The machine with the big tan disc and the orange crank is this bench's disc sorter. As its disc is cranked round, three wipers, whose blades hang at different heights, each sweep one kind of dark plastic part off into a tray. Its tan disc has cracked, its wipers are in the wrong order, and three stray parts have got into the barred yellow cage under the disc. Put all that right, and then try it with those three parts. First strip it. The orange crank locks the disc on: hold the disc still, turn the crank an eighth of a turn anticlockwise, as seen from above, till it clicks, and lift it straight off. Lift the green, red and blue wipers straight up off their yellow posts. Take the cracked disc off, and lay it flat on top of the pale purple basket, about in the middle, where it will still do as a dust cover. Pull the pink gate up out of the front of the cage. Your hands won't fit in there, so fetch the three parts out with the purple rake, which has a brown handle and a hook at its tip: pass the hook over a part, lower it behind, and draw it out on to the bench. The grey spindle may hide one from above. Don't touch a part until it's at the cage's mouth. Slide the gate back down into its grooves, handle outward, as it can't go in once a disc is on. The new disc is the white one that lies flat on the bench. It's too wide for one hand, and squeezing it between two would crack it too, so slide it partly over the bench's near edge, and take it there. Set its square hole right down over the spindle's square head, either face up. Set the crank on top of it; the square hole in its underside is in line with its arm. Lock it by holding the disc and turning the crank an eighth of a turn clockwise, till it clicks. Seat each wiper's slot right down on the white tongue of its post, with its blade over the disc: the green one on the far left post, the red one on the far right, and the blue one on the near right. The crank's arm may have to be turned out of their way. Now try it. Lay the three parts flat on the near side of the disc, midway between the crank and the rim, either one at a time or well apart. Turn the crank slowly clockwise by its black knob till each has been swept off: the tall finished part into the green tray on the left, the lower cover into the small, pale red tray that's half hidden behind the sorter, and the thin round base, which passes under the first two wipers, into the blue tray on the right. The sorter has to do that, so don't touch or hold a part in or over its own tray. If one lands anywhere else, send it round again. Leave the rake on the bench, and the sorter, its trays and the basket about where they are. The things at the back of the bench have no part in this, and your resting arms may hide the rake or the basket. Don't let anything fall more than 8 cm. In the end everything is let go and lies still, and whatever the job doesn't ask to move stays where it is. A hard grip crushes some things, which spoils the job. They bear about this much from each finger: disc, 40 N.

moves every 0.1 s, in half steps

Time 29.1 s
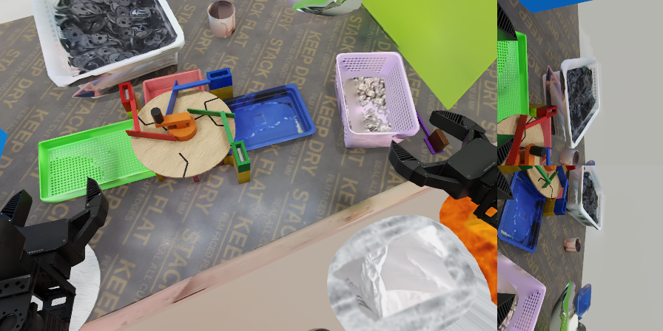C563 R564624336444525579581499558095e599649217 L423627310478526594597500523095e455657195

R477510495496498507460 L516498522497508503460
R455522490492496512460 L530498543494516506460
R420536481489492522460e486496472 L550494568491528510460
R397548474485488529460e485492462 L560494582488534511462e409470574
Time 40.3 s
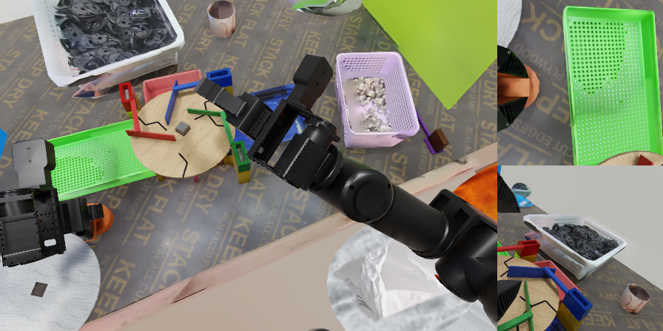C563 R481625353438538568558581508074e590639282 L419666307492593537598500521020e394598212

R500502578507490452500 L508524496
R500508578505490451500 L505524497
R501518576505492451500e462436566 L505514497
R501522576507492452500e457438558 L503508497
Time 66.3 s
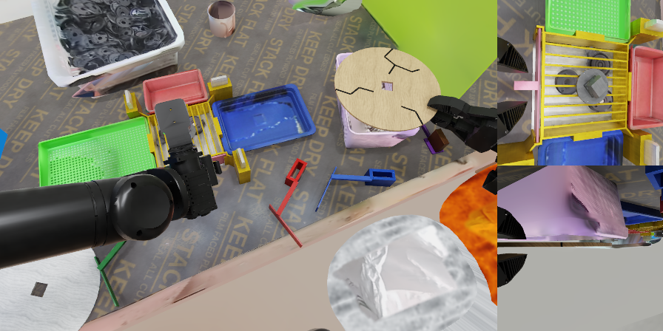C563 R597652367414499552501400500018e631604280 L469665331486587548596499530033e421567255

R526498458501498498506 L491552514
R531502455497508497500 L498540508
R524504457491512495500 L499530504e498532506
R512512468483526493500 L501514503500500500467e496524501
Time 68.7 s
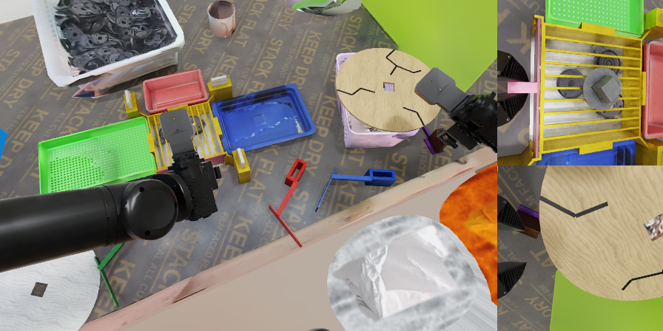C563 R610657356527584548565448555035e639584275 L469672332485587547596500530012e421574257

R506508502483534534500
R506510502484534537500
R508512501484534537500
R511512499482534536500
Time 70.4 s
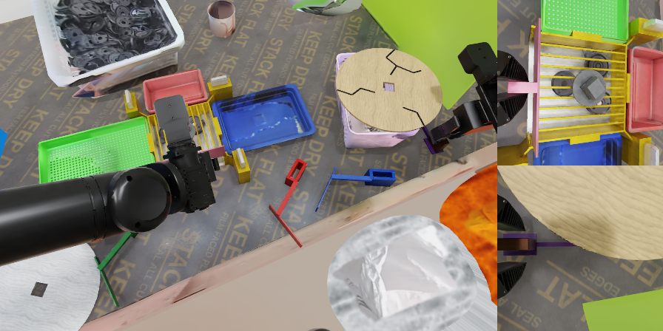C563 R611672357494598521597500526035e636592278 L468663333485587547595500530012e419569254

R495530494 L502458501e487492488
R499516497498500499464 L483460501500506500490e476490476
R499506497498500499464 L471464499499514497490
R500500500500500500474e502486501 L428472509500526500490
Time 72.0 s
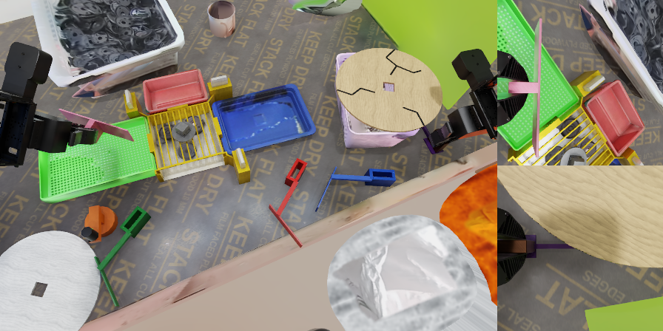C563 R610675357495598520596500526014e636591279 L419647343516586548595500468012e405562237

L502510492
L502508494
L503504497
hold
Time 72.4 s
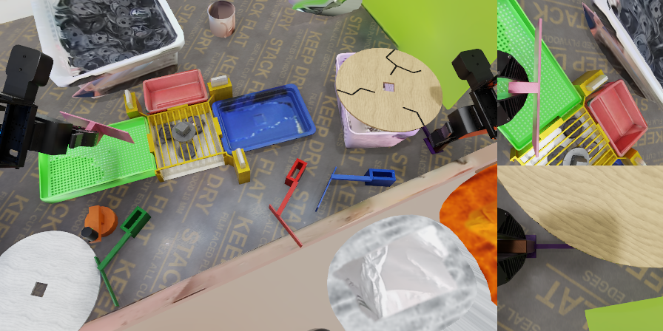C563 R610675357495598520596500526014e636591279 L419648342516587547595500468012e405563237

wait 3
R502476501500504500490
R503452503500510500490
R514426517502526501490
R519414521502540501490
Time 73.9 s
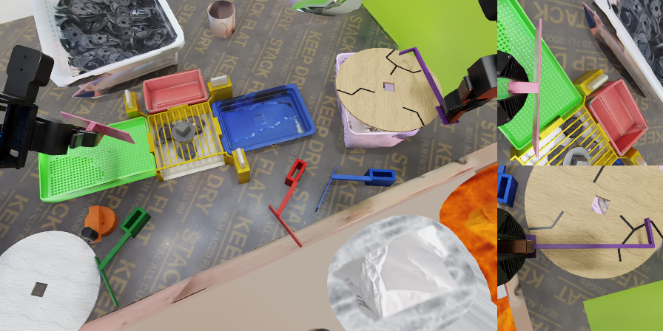C563 R598638354496598520599500517014e635585281 L419648342516587547595500468012e405563237

R382504456500466500490e489500513
R382504456500466500490e485500520
R387500458503468499490
R382500454500466500490
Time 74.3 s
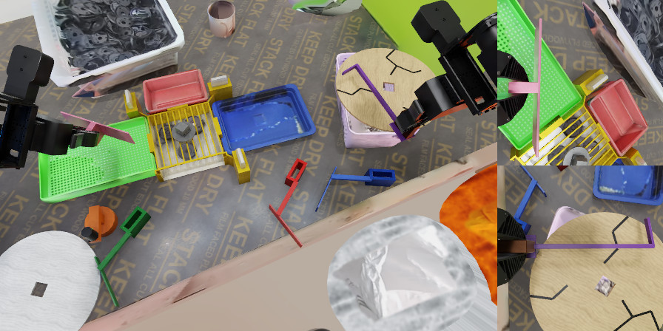C563 R571639343492598519591499542014e631587286 L419648342516587547595500468012e405563237

R383502452499468502490
R383504452499470502490
R389506448500478500490
R390508444502484501490e459498535
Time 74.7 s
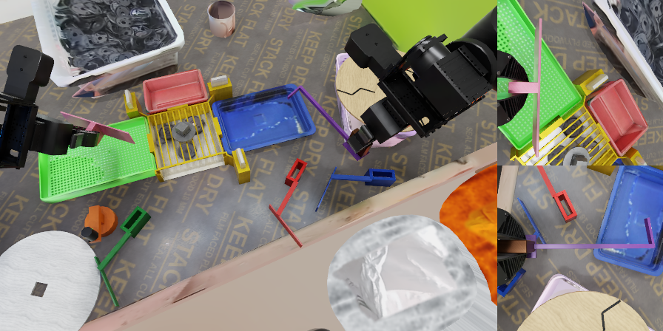C563 R548641333488598516582500557014e622591294 L419648342516587547595500468012e405563237

R394510439502490501490e460496533
R397510436
R401516429500502500490
R405520424500508500490
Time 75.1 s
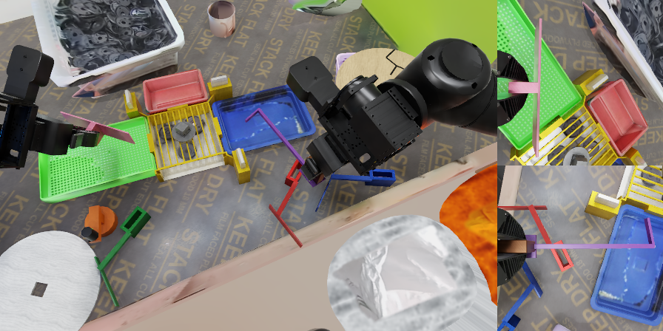C563 R526644320488598517583500556014e612592301 L419648342516587547595500468012e405563237

R410522419500514500490
R412522415500520500490
R414524414501522498490e413474542
R416524415501522498490e392470541
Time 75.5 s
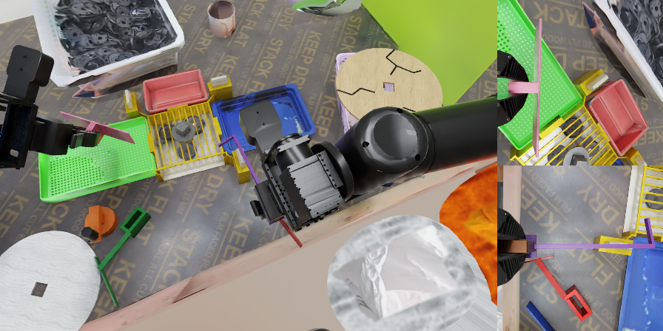C563 R508649303491598518591501540014e596591309 L419648342516587547595500468012e405563237

R417536423503522499490
R417550432502522501490
R429574452498516499490
R440592479499512497490e410522499
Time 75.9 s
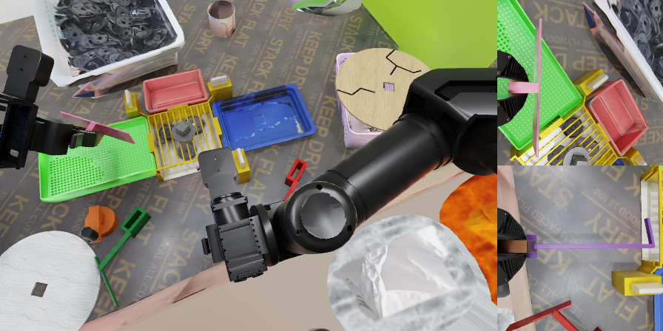C563 R491661291493598520596501527014e574593312 L419648342516587547595500468012e405563237

R456582494499510497490e434508498
R470558501501506498490
R486530504
R496510501e490496499
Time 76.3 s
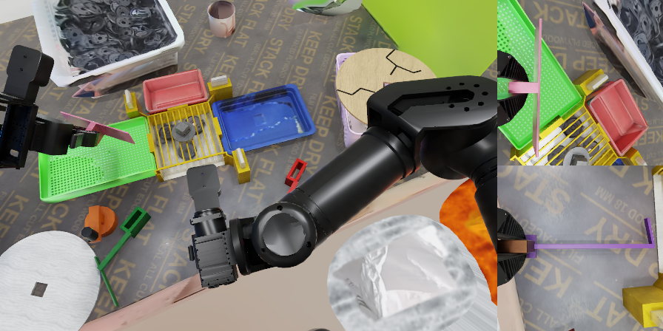C563 R486671291495598520597500523014e565595312 L419648342516587547595500468012e405563237

Re494492500
R497498501
hold
hold
R490498524
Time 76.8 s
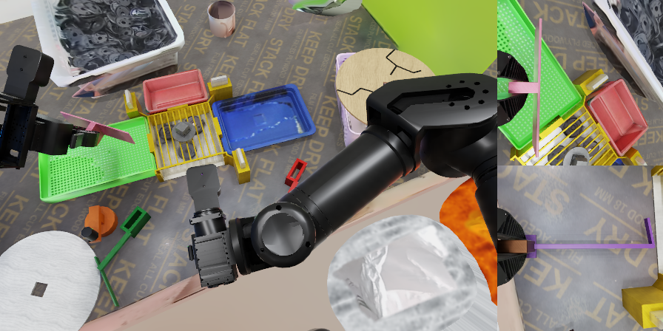C563 R486671291495598520597500523014e565594312 L419648342516587547595500468012e405563237

R482496549
R476490570498502499490
R476490576e494464505
R474490582e492466504
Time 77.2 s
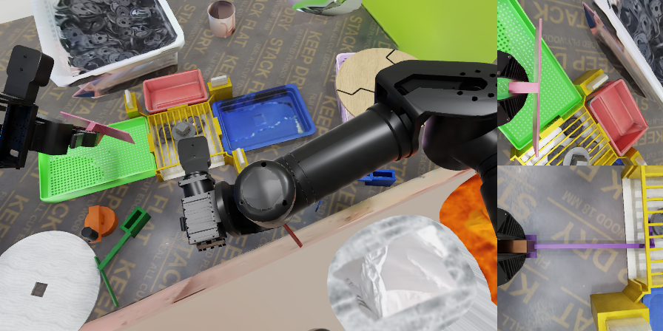C563 R482670303496598518597500523014e565590312 L419648342516587547595500468012e405563237

R476492581500500500490
R480496563
R483496553
R490512526
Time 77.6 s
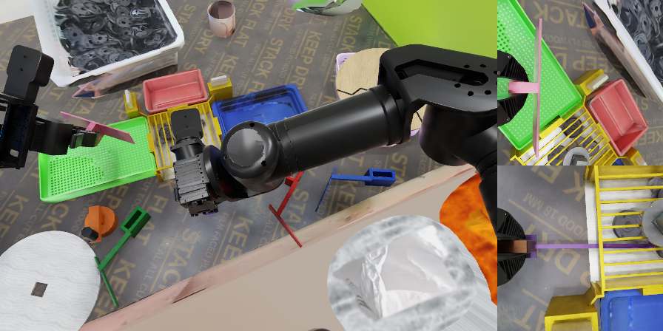C563 R478670316496598517597500524014e563588312 L419648342516587547595500468012e405563237

R495526509
R504522489
R509508480
R511500466e511514499
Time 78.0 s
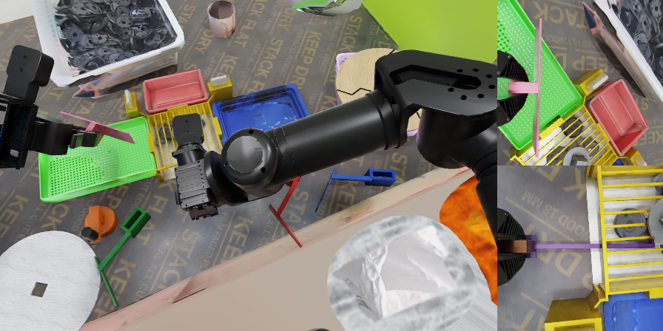C563 R478673315495598518597500523014e562589312 L419648342516587547595500468012e405563237

R515502454e511516499
R516502444
R518500443
R521502442498498499490
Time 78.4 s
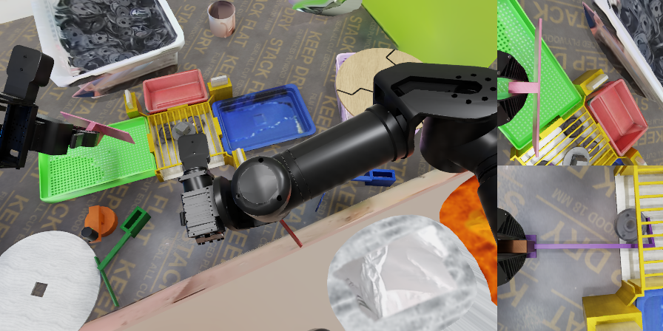C563 R481673304496598518597500523014e565592312 L419648342516587547595500468012e405563237

R519502441
R517500447
R516500449498496499490e493486502
R511504457498490499490e491480501
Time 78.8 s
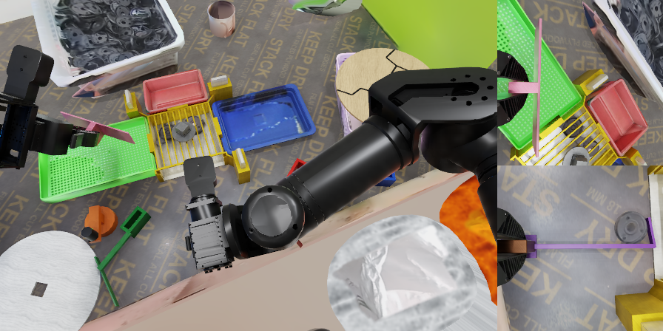C563 R484673295495598517597501523014e565592312 L419648342516587547595500468012e405563237

R509508465501486498490
R510506461501472498490
R511502453500456500490
R513498454500452500490
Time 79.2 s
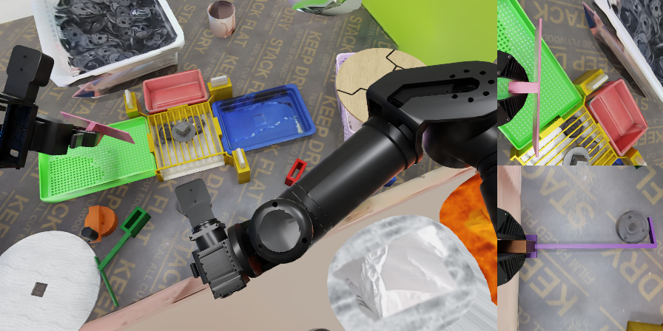C563 R486674285492599515588500548014e564589312 L419648342516587547595500468012e405563237

R514498456500454500490e499468502
R509492480500474500490e499468502
R505486504502494501490
R503476518504508501490
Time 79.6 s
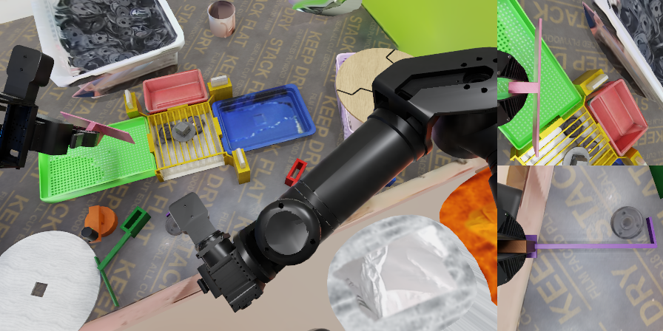C563 R488672282490598514580500560014e565584313 L419648342516587547595500468012e405563237

R505468523503518503490
R504472533503534503490
R506484540502548501490
R506492535501548503490
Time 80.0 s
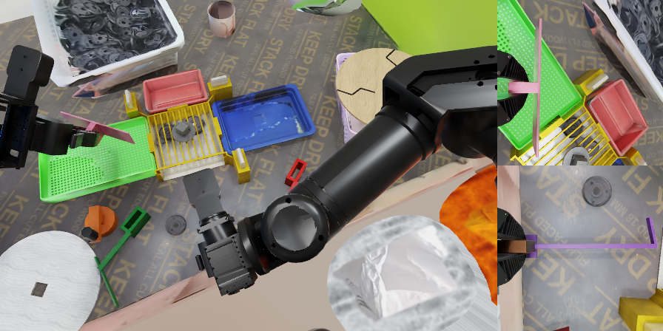C563 R489668290493598519594499535014e567584313 L419648342516587547595500468012e405563237

R506494533501544503490e496498499
R503496516500522500490e494492500
R501496504
hold
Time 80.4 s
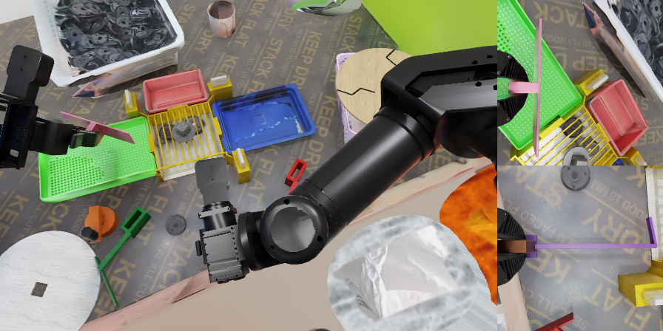C563 R490667292496598520598500522014e566584313 L419648342516587547595500468012e405563237

hold
hold
R500500519498502499490
R499500537496504499490
R490498564
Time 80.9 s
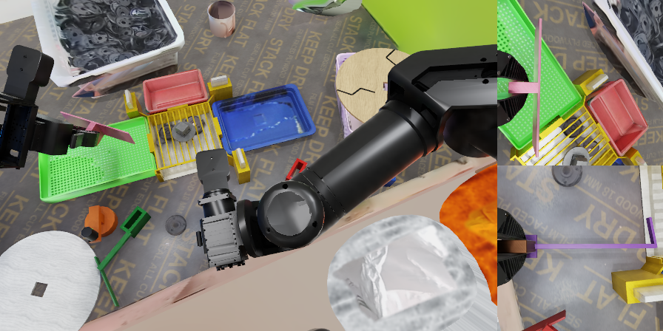C563 R490667297497598519598499521014e568583313 L419648342516587547595500468012e405563237

R482498576
R480498582
R481498580
R482498576e502512501
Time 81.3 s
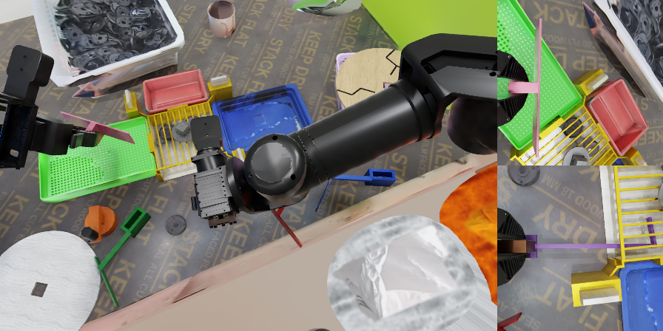C563 R486667313497598519598499521014e569582313 L419648342516587547595500468012e405563237

R479498573e496518499
R479500567
R478498569
R480498563
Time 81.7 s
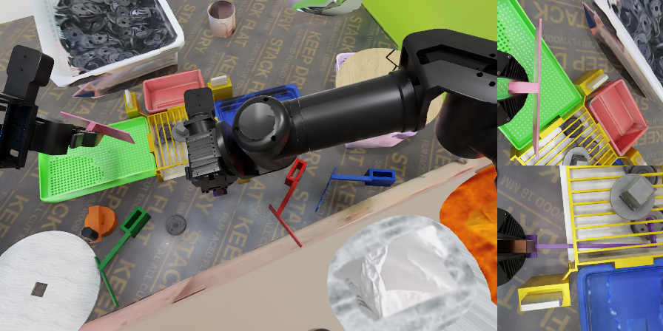C563 R482667327497598519598499520014e567584313 L419648342516587547595500468012e405563237

R481498559
R488498532e490516499
R494498511e501516498
R497502497
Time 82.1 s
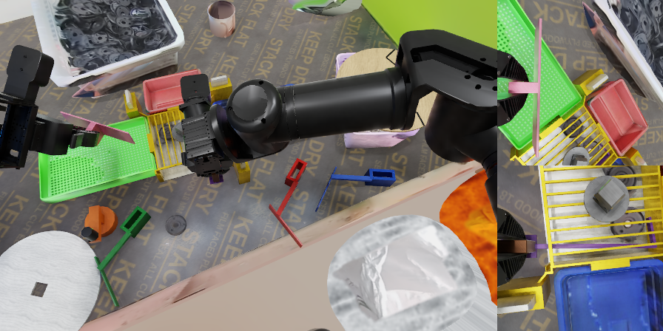C563 R480667332497598519598499520014e564586313 L419648342516587547595500468012e405563237

hold
hold
R501506503
R503514503
R503522503
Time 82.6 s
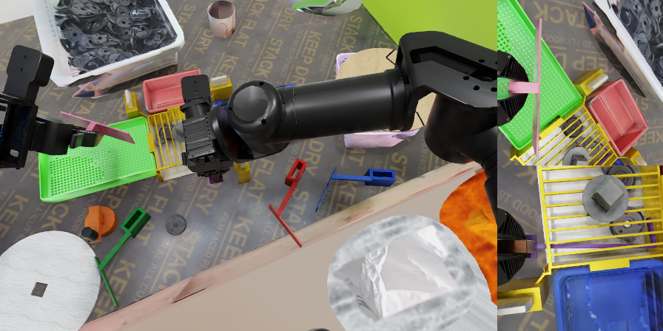C563 R480669333496598519598500520014e564586313 L419648342516587547595500468012e405563237

R504530501
R499520491
R493508483
R497500478e504514499
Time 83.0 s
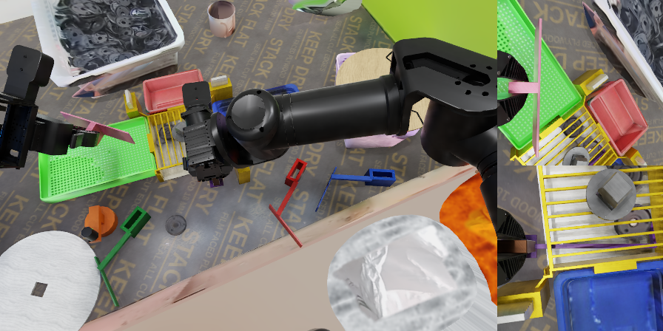C563 R480671332497598519598499520014e564588312 L419648342516587547595500468012e405563237

R504502474e513514500
R510502468497498501490
R513500464499496502490
R520500452500494500490
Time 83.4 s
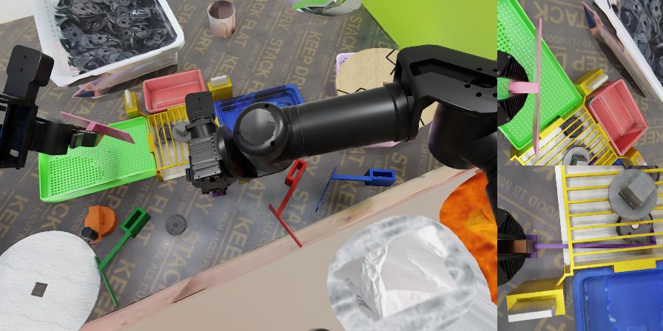C563 R482671326496598519598500521014e567590313 L419648342516587547595500468012e405563237

R527502435500490500490
R529504436500490500490
R529504442498490499490
R526502445498490499490
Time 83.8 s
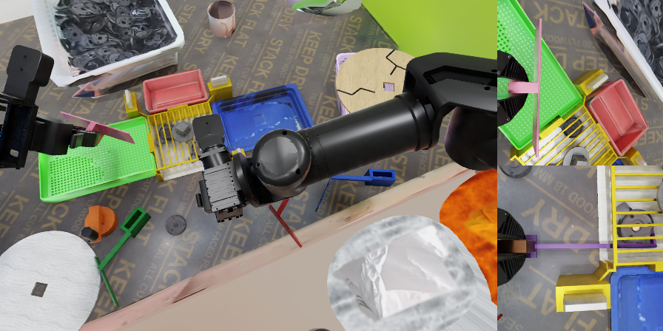C563 R488671313494598519596500528014e573590313 L419648342516587547595500468012e405563237

R528502446500492500490
R526504443500492500490
R526504443498492499490e510484501
R511502447498488499490e492476504
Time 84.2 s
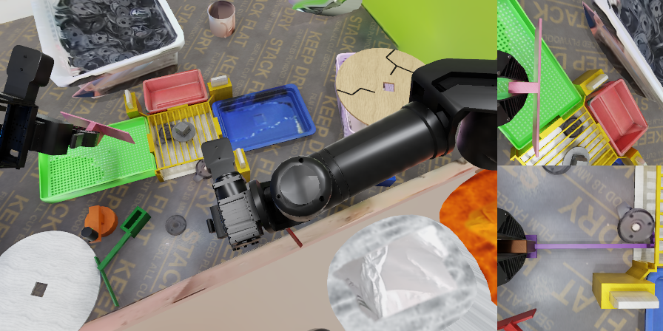C563 R492672303493598518595501532014e577590313 L419648342516587547595500468012e405563237

R496500453501484498490
R479502462501482498490
R471502474500484500490
R455500477500482500490
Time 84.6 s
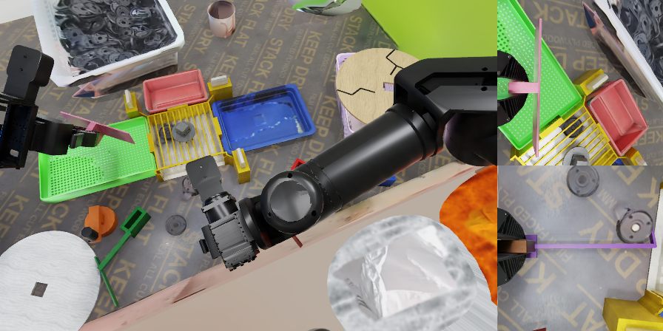C563 R488672295492598517590500544014e570588313 L419648342516587547595500468012e405563237

R444500472500478500490e438484497
R450496478502484501490e447482496
R468496490502490501490
R489492494500510500490
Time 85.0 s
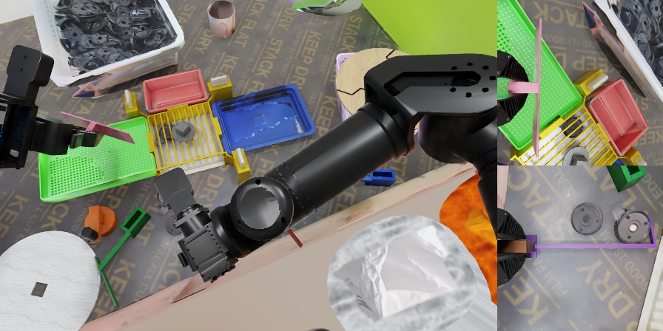C563 R479672292490598517586500551014e561586312 L419648342516587547595500468012e405563237

R504486499500530500490
R507486492498534499490
R506488487498534499490
R501494490499518502490
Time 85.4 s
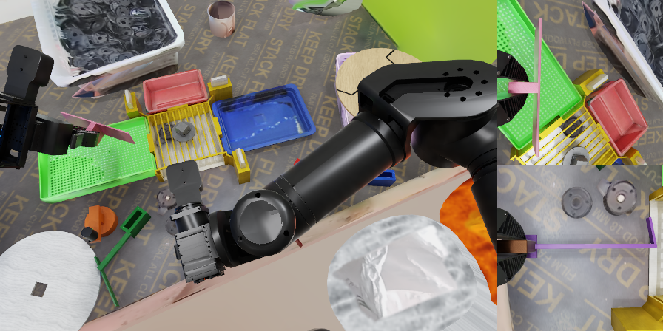C563 R481669291495598519595500530014e560588312 L419648342516587547595500468012e405563237

R501500490
hold
hold
hold
R492502518
